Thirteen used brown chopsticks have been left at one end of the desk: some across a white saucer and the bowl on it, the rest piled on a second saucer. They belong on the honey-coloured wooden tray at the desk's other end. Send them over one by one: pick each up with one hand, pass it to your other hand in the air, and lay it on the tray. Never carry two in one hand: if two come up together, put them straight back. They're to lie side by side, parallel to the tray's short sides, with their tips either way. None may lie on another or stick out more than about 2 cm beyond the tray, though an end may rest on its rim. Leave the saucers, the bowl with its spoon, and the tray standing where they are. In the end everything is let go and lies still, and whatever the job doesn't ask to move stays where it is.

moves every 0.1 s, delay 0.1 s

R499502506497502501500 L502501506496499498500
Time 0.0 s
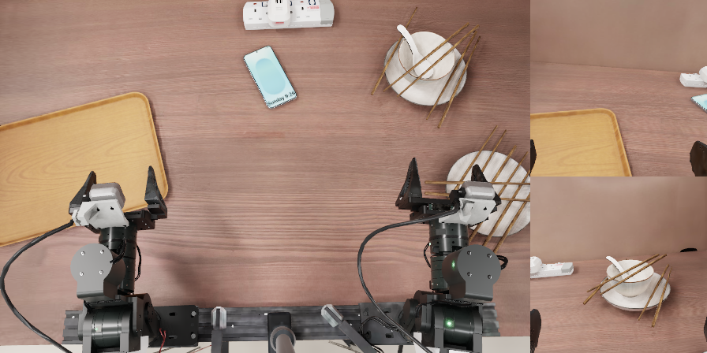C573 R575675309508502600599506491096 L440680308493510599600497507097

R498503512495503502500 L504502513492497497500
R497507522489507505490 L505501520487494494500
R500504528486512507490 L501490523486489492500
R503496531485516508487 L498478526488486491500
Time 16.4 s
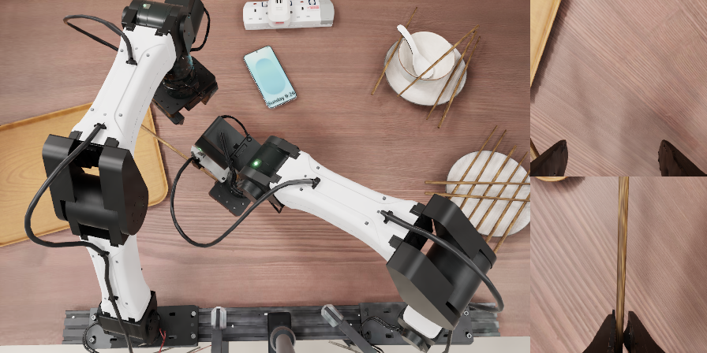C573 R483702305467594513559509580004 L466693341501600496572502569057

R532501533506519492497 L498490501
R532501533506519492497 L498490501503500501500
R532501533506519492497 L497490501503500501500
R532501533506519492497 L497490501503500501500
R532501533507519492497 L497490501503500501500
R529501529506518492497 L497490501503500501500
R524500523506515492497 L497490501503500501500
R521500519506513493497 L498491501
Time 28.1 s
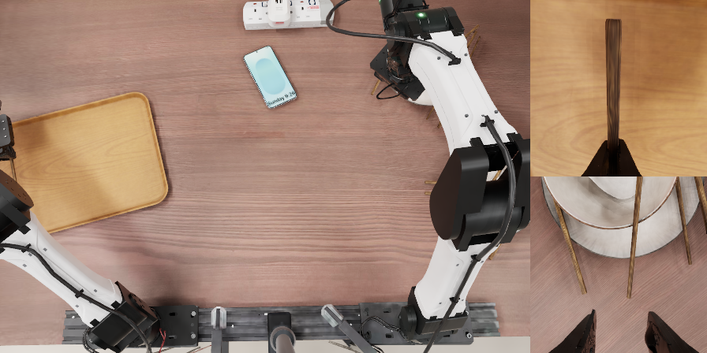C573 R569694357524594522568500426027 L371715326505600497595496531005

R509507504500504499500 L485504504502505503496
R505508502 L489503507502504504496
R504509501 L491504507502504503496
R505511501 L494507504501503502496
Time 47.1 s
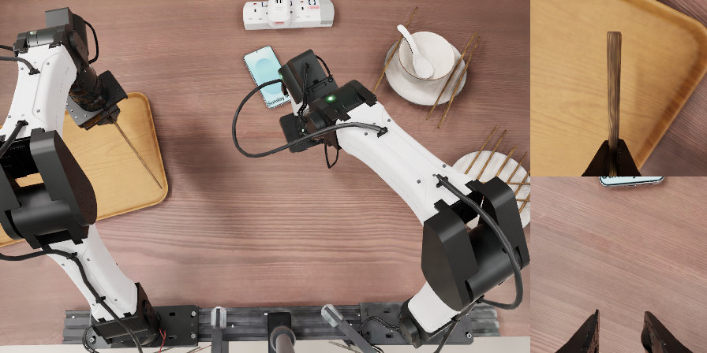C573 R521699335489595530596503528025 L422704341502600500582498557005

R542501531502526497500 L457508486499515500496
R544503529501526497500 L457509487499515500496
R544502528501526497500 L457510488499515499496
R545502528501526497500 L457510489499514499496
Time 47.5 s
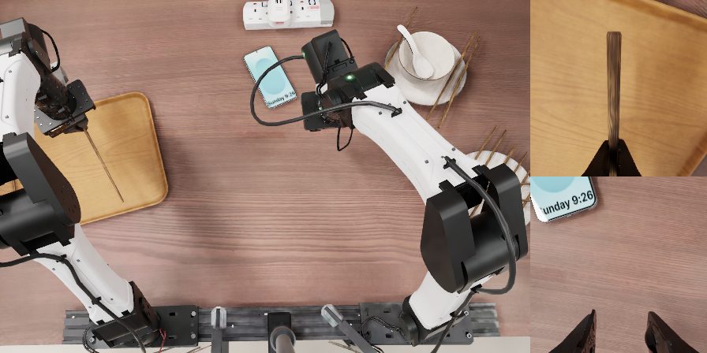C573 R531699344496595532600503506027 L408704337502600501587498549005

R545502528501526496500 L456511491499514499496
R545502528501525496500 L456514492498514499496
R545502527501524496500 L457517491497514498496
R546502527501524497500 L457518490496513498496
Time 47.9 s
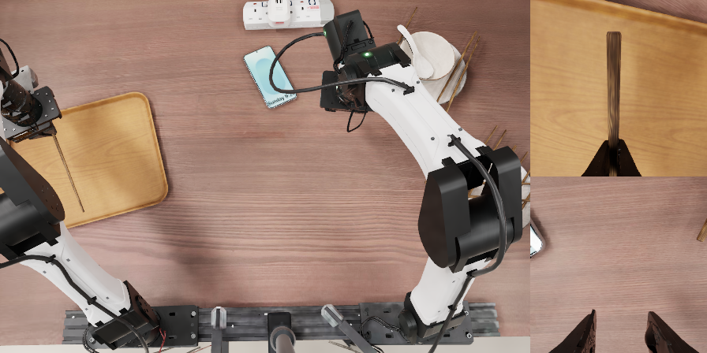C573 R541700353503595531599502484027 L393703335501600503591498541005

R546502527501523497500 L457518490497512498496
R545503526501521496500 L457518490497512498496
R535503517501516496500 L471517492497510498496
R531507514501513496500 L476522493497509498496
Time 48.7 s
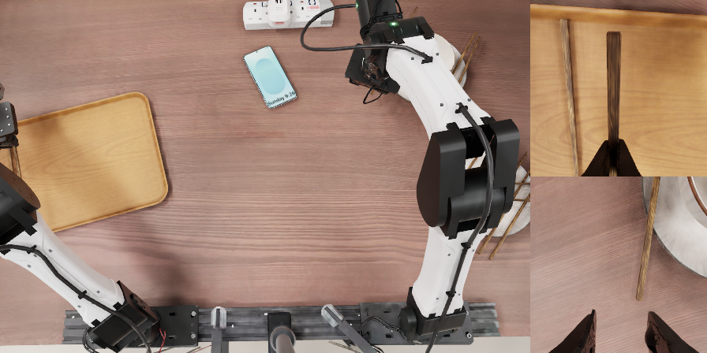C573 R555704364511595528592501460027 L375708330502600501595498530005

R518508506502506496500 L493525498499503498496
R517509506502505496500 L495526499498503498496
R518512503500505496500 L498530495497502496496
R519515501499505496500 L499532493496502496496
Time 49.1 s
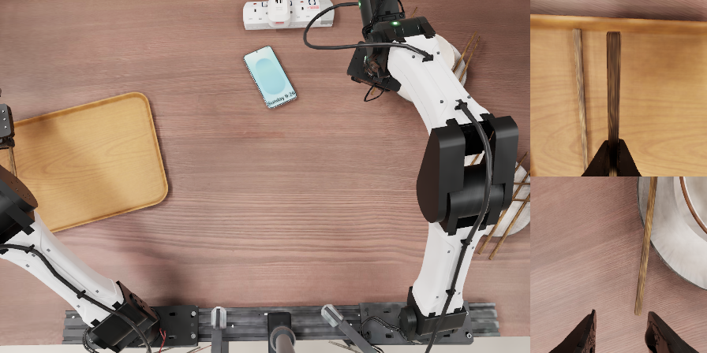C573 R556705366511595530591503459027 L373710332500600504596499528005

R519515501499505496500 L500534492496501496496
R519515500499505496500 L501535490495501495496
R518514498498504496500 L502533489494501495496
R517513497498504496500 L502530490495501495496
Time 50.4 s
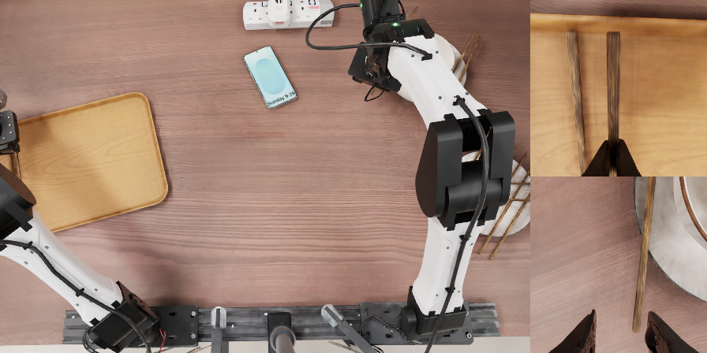C573 R558708368512594531591502458027 L372715331502600502596498528005

R510507495498502497500 L502513494498501497496
R507506496498502498500 L502513495498501497496
R506505496 L502513495498501498496
R506505496 L502512495498501498496
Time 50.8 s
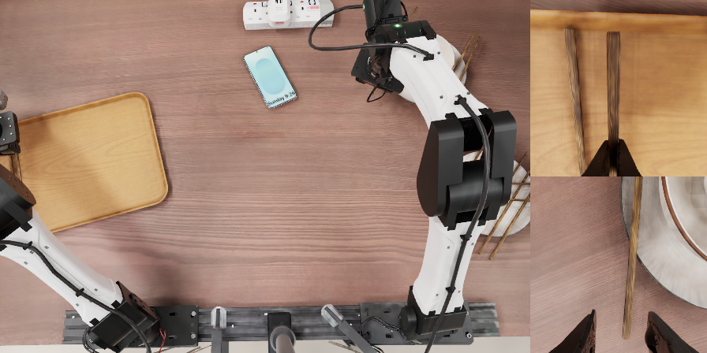C573 R559709367514594530590501457027 L372716331502600501596498528005

R506504496 L502511496498501498496
R506504496 L501509497
R506504496 L501508497
R506504496 L501508497
R506504496 L501509497
R506504496 L501509497
R505504496 L501509497
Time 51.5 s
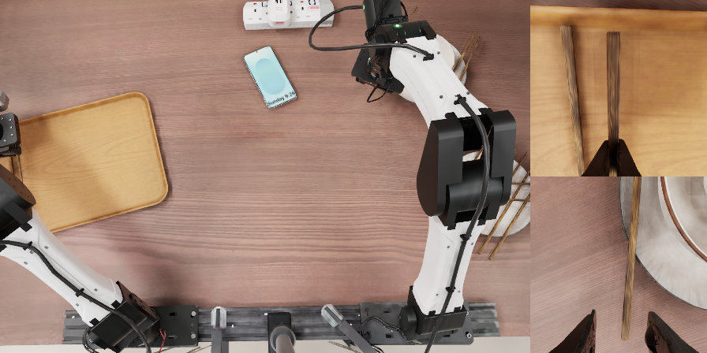C573 R560709367515594530590500456027 L372717330502600501596497527005

R503504496 L501509497
R502502497 L501508497
R500501499 L501508497
L501506498
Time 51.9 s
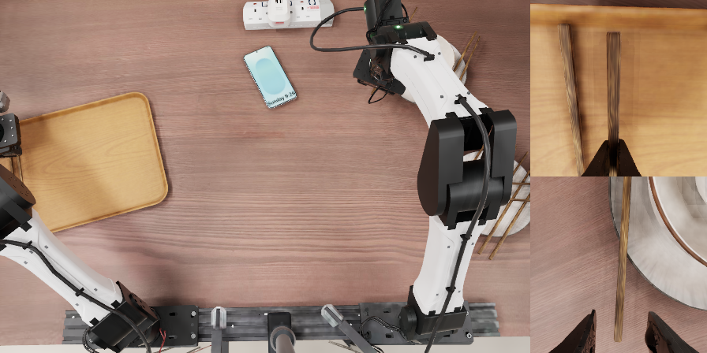C573 R561710367515594529590499456027 L372718330503600500596497527005

L501504498
L501504498
L501504498
L500504499
L500504499
L500503499
L500502499
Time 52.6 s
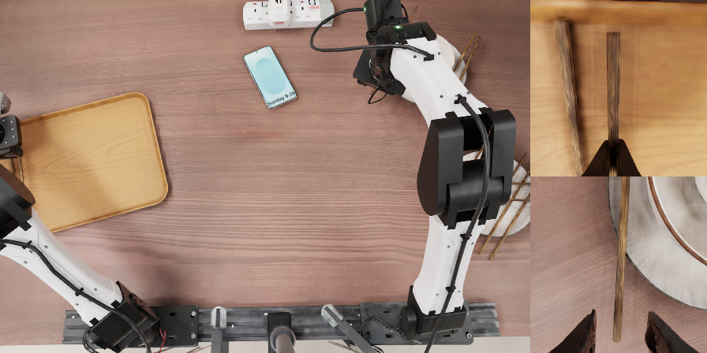C573 R561710367516595529589499455027 L373718330504600500596497527005

L500502499
L500502500
L500502500
L500502500
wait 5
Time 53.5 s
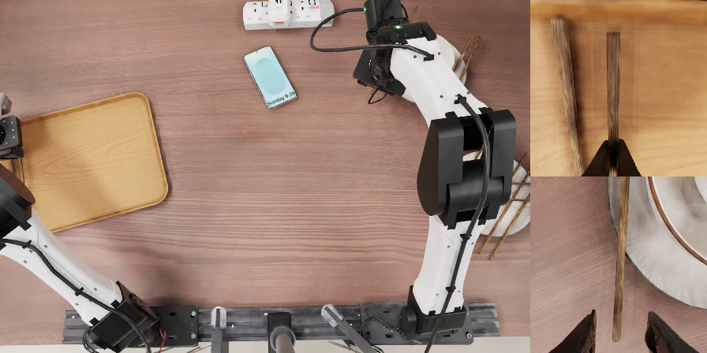C573 R561710366516595528589499455027 L373719330504600499596496527005

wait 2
R500504501 L499502500
R500508501501502500500 L497505499
R500512501 L497506499
R500514501 L498506498
R500515498 L499505499
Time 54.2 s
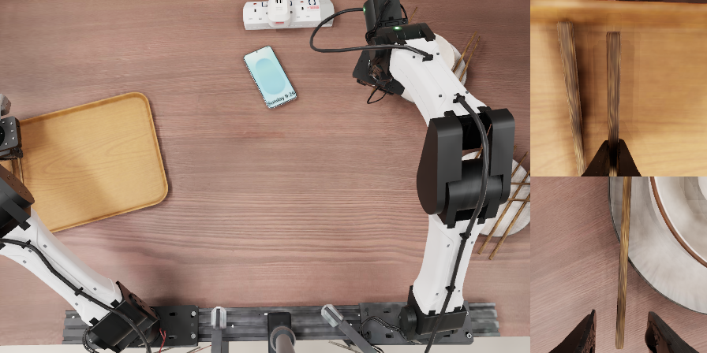C573 R561712368516594530589500454027 L372720330504600500596496527005

R500512497 L500504499
R501511498 L501503499
R501511499 L501502499
R501512499
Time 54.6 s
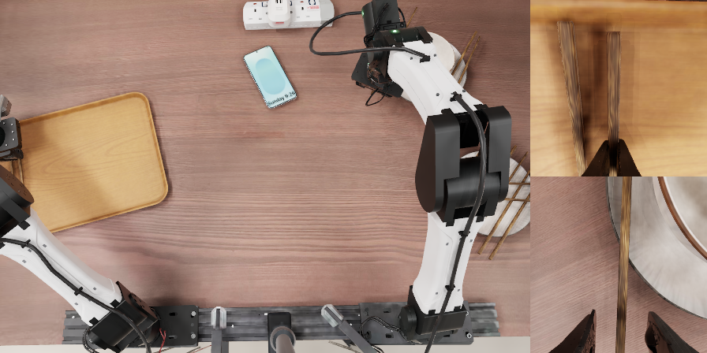C573 R561714368516594529589500454027 L371720330504600500596496527005

R501512497 L501501499500500500514
R501510497 L501502499500500500510
R501507498 L501501499499500500506
R501506498 L500502498
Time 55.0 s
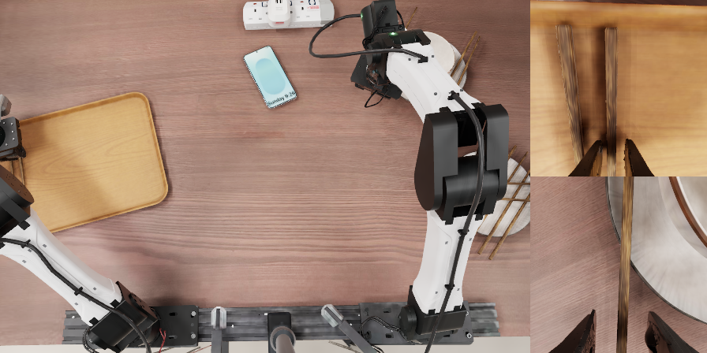C573 R561716368516594529589499454027 L372720330504600500596496527014

R501505498 L500502498
R501505498 L500502498
R501505498 L500502498
R501505498 L500502498
R501505498 L500502498
R501505498 L500501498
R501504498 L500501498
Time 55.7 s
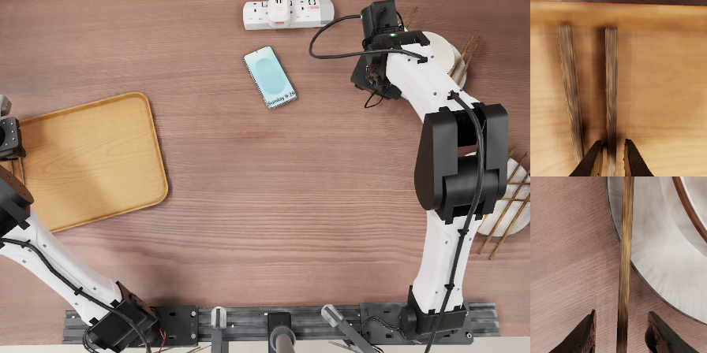C573 R561717367516594529589499454027 L372720330504600500596496527014

R501502499 L501501499
L501501499
L501501499
L501502498
R500500500500500500472 L501501499
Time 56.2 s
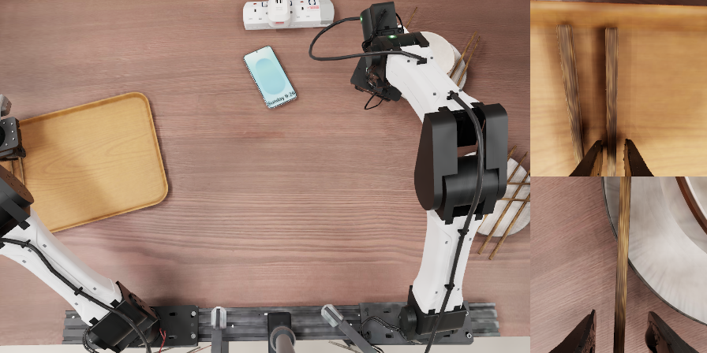C573 R561717367516594529589499454018 L372720330504600500596496527014

R500500500500500500472 L501502498
R500500500500500500491 L501501499
R500500500500500501495 L501501499
R500500500500500501495 L501501499
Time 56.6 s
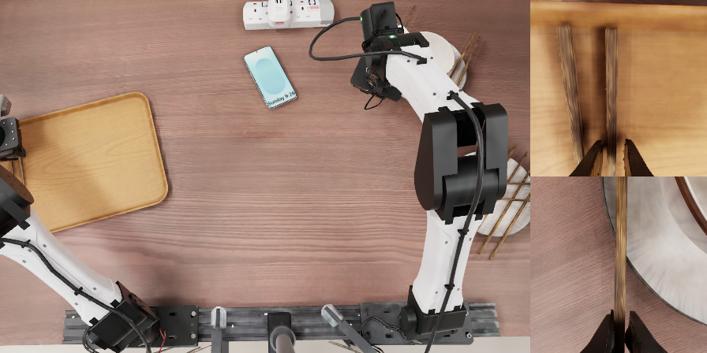C573 R561717367516594529589499454005 L372720330504600500596496527014

R500500500500500500495 L501501499
R494493505501500501495 L497487502501500502500
R488486511502500501495 L494473506503500503500
R485482514503500501495 L491464509505500505500
R476475516504496501495 L496455512506499506500
R466470513504492501495 L504451511506498505500
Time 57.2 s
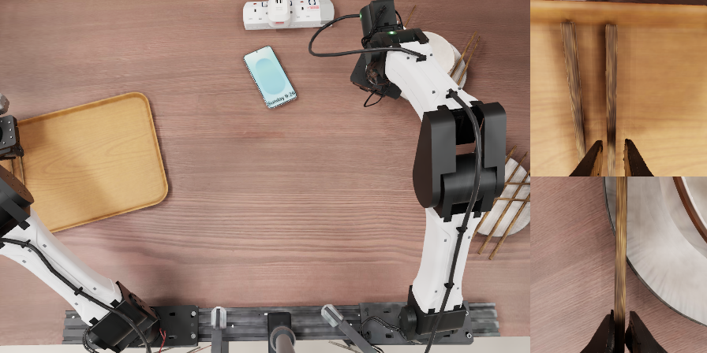C573 R559715369516595528589499454005 L372717329506600499596495527014

R458468505504486501495 L514449511506495505505
R457469498504482501495 L522446516508492507505
R459468489503479501495 L531449517508490507508
R460462483503476501495 L538458511506489505505
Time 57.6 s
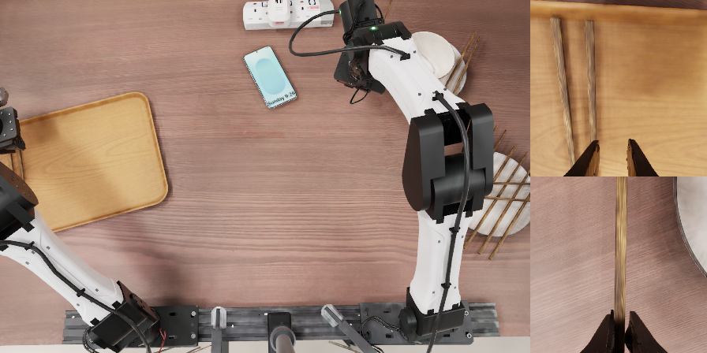C573 R549713368513595530594498465005 L378709332503600501595497530021

R460458478504474502495 L539467506504487503508
R459458477504472502495 L539471504503485502506
R459464475503471502495 L538472504503484503508
R460470474502471502495 L539472505504484503506
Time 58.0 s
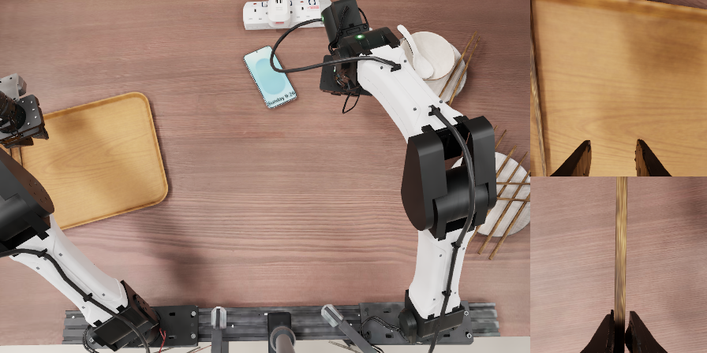C573 R538705360505594533600498491005 L394704333503600500591497541032

R461476471502470502495 L539472504504483503509
R461478470502470503495 L539473504504483502506
R461479471503470503495 L538474504504482502508
R461480471503470504495 L539475503504482502506
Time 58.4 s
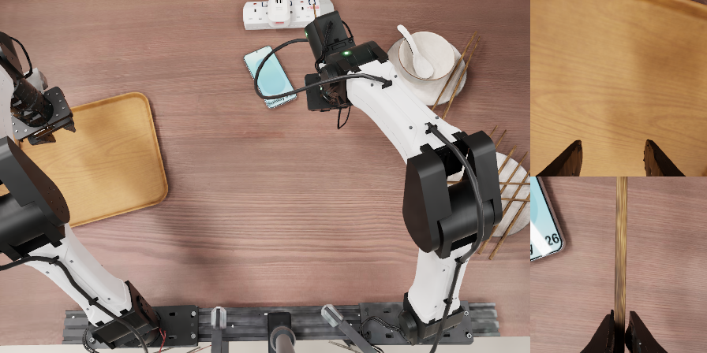C573 R528704351497595531598497518005 L407701335503600500585498552043

R462481471503470504495 L540475502504482502509
R462482470502470504495 L540475502504482502507
R461482469503470504495 L539475502504482502509
R460482468503470505495 L539476501503482502506
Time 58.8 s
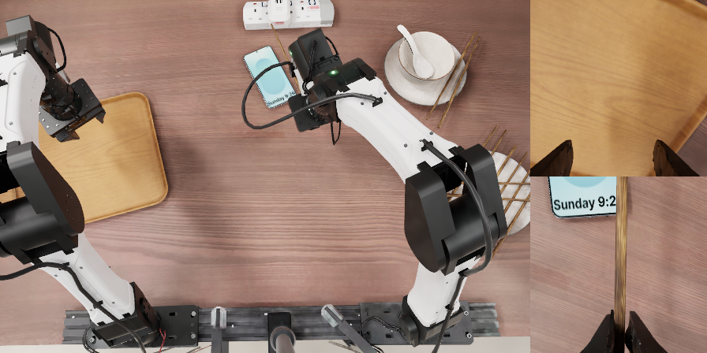C573 R521705343490595528592498540005 L419699336503600500579498561054

R460482467503470505495 L539477500503482501509
R460482467502470505495 L539477500503482501506
R460483466502470505495 L539476500503482501508
R460484465502471505495 L540476500503482501506
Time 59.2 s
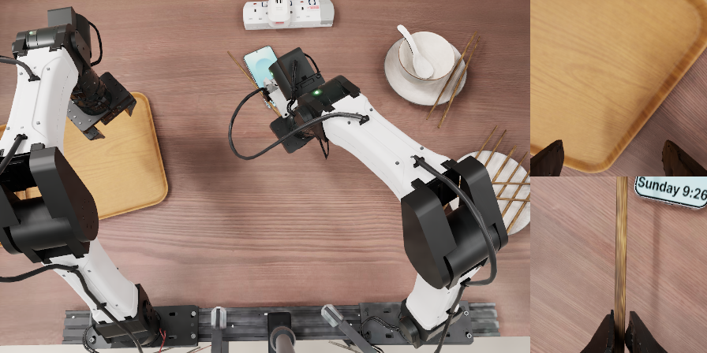C573 R511705333483596523578499563005 L432697336503600498571500571065

R460484464502473505495 L540475502505483501508
R460483464502474505495 L539473505506483502505
R462483466502477506495 L539476505506484501507
R465483467502479506495 L538479507507484501505
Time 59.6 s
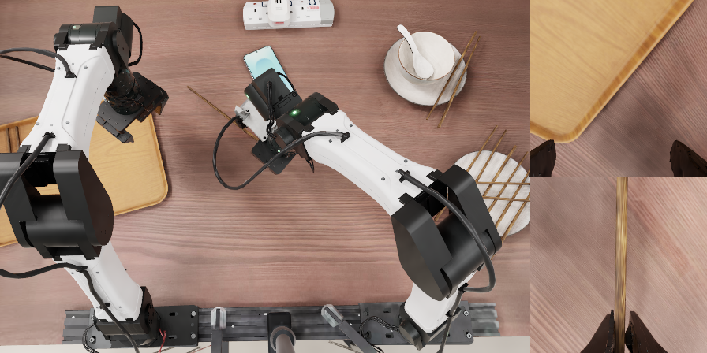C573 R500706322478596517559499581005 L448696335502600495561503579075

R474483476501485506495 L525481507507487501500
R483482485502490506495 L521486507507489501500
R489481492502494506495 L518491508507491501500
R491481494502495505495 L519494506506492501500
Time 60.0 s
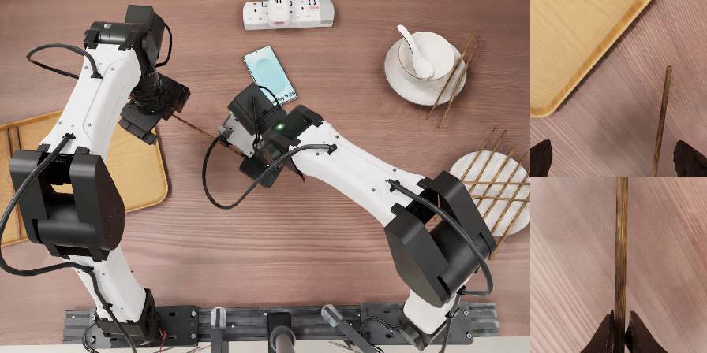C573 R497706319476596515553500584005 L456696336502600497554502584077

R490481494502495505495 L515496504505494501500
R490481494502495506495 L510499501503495501481
R490481494502495506495 L507502499502496501481
R490481494502496506495 L507502499502497501490
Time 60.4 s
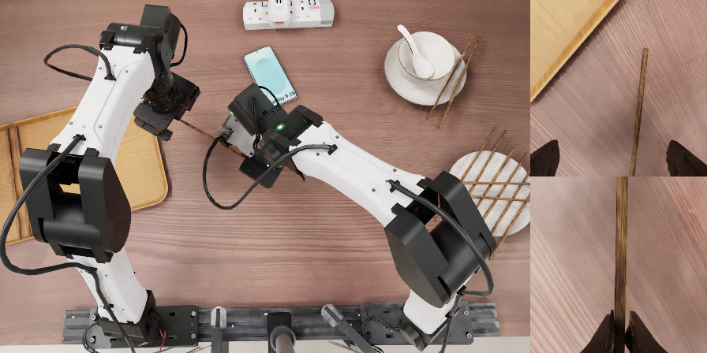C573 R497706319476596515553500585005 L459698337502600499551500586058

R490481494502496505495 L508502499502498501500
R490481494502496506495 L507502499
R490481494502496506495 L507503499
R490481494502496506495 L507503499
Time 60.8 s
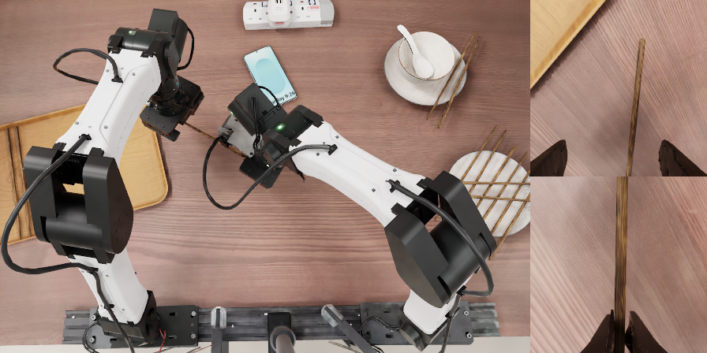C573 R497706319476596515553500585005 L461700336502600499551500586058

R490481494502496505495 L505501499
R490481494502496505495 L503499499
R490481494502496506495 L501498499
R490481495502496506495 L501498500
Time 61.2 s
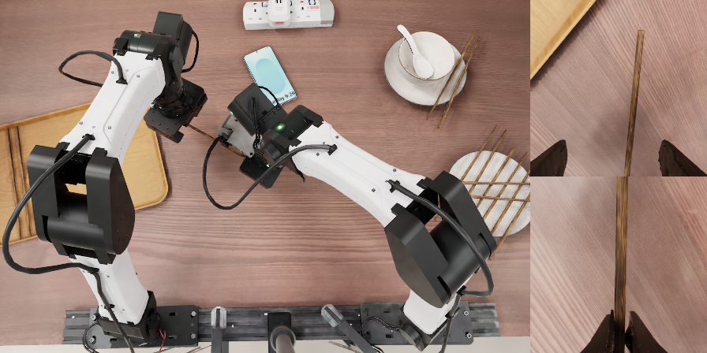C573 R497706319476596515553500585005 L462700336502600499551500586058

R491481494502496505495 L501498500
R491481494502496505495 L501498500
R490481495502496506495 L501498500
R491481495502496506495 L501498500
R491481494502496505495 L501498500
R491481494502496505495 L500497500
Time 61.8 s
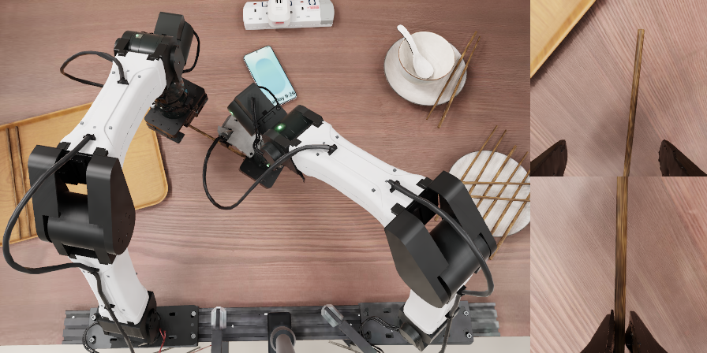C573 R497706319476596515553500585005 L462701336501600499550500586058

R491481495502496506495 L500497500
R491481494502496506495 L500497500
R491481494502496505495 L500497500
R491481494502496505495 L500497500
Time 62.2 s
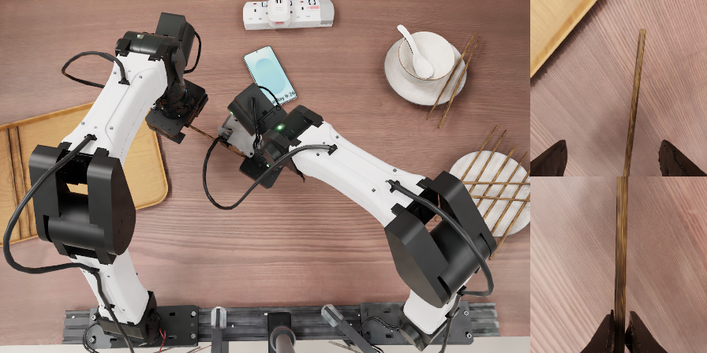C573 R497706319476596515553500585005 L462701336501600499550500587058

R500500500500500500495 L500500500500500500500
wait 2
R497499497
R497499497
R497499497
R492492494500497503495 L499501499
R488485491500495505495 L499502498499500500500
R486481490501494507495 L499502497
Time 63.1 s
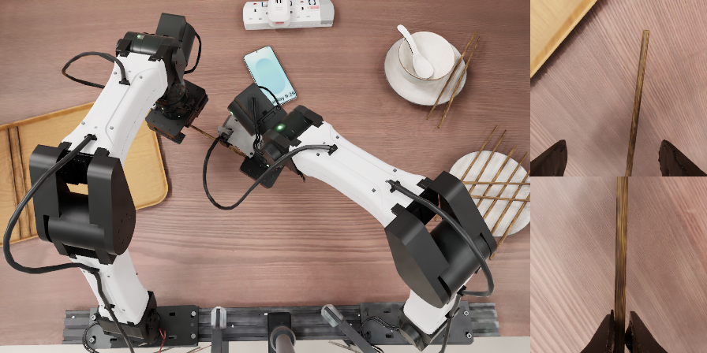C573 R497706319476596516553499585005 L462701336501600499550500587058

R485479490501494508495 L499501498
R483476489501493508495 L498502497498500501500
R484474489502493509495 L498502498
R484473491502493508495 L498502498
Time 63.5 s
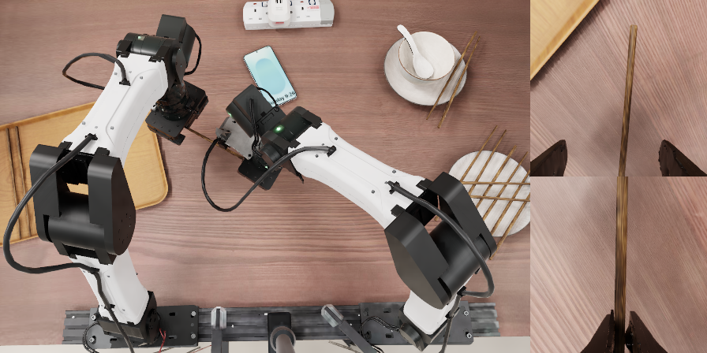C573 R495705317474596514551501586005 L462701336501600499550501587058

R487474492502494508495 L498502498
R488477494502495507495 L498502498
R491480496502496505495 L498502498
R493483497502497504495 L499502498
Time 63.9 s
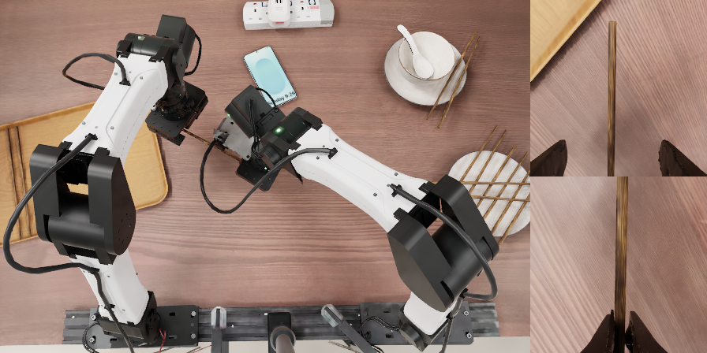C573 R494704317473595514550502587005 L462702335500600498550501587058

R495485499502498504495 L499502498
R496487500502499503495 L499502498
R496487499502498503495 L499502498
R496487499502498503495 L498502498
R496487499502498503495 L499502498
R496487499502498503495 L499502499
R495487498502498503495 L499501499
R495487498502498503495
R495487498502498503495
R496487499502498503495
R496487499502498503495
R496487499502498503495
R496487499502498503495
R496487499502498503495
R496487499502498503495
R496489499501499502495 L499506500
R497493498 L499510500
R497496498 L499513499
R497499497499499501495 L499512500
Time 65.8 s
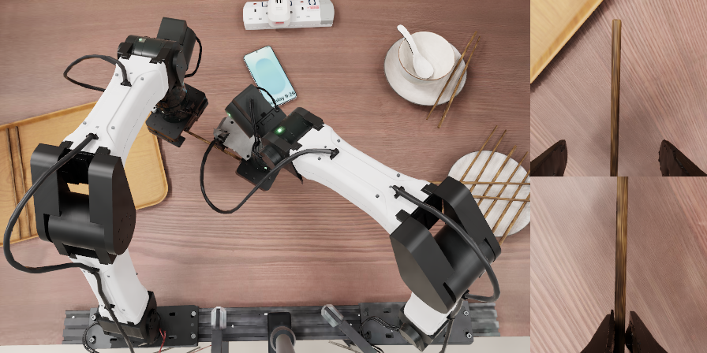C573 R494704317472595514550502587005 L462704335500600498550502587058

R497499497 L499509500
R497499498 L500508500
R497499497 L500508500
R497499497 L499505500
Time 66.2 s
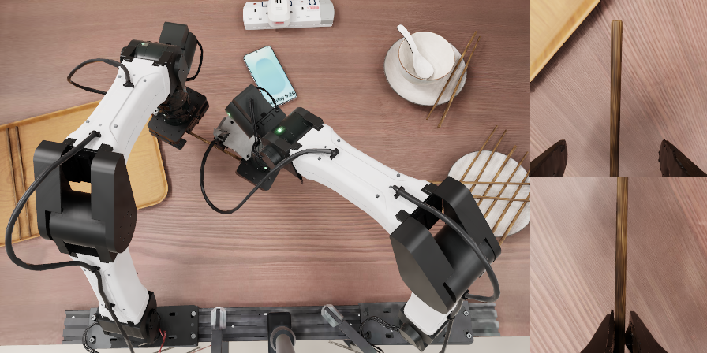C573 R494704317472595514550502587005 L462706335500600498550502587058

R497499498 L499501500
R497499497 L499499501500500500460
R497499497 L500499501500500500460
R497499498 L500499502500500500463
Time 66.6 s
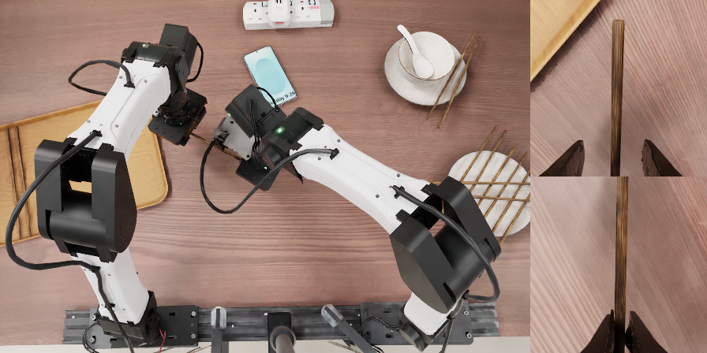C573 R494704317472595514550502587005 L462706335500600497550502587019

R497499498 L500499502501500500481
R497499498 L500499503
R498499498 L499499502
R497499498 L499499502
R498499498
R498499498
R498499498
R498499498
R498499498
R498499498
R498499498
R498499498
R498499498
R498499498
R498499498
R498499498
R498499499
R498499499
R498498499500499501519
R498498499500499501519
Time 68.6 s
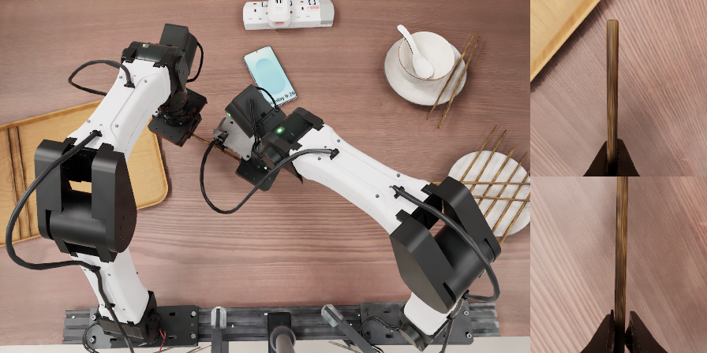C573 R494703316471595513549503587015 L462706335500600497550503587003

R502492498500500500514 L496499504
R508486500 L492499506
R521483506502504499500 L483499509
R530480512503507500500 L473499512500501499497
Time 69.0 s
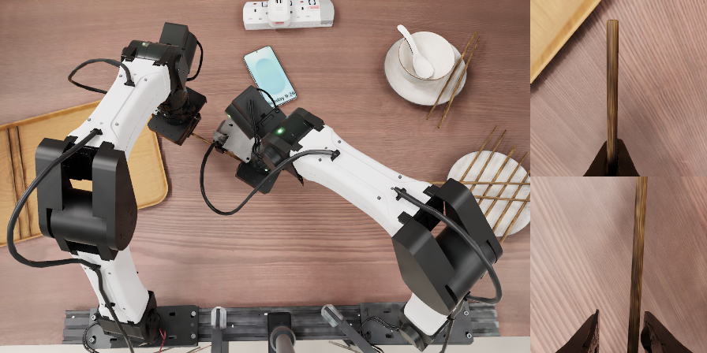C573 R495700314470595512549505587023 L459707337500600498550502587003

R540486516503512500500 L466499512500503499497
R549496518502516498500 L464500509500507499497
R552506517501518497500 L465500502500511499497
R551508517500520497500 L465500498499513499497
